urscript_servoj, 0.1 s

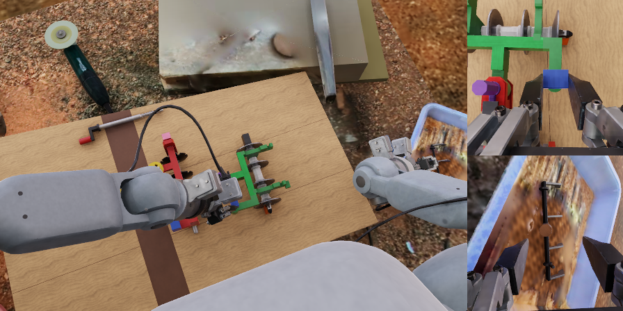R joints -58 37 -24 78 84 -27 72, 246 -607 85, 3 -77 -64, -18 -64 75, 54. L joints -26 -63 100 -112 -70 24 -1, 297 -65 258, 0 -49 -87, -100 3 -1, 22. Camera 101 9 1213, 30 -11 -95, -35 -94 0
servoj([-1.0179, 0.6461, -0.4265, 1.3582, 1.4679, -0.4782, 1.2642]) # right
rq_move(119) # right
servoj([-0.4504, -1.0930, 1.7504, -1.9483, -1.2161, 0.4263, -0.0104]) # left
rq_move(200) # left

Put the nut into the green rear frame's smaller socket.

rq_move(118) # right
servoj([-0.4557, -1.1178, 1.7847, -1.9346, -1.2287, 0.3951, -0.0225]) # left
rq_move(255) # left
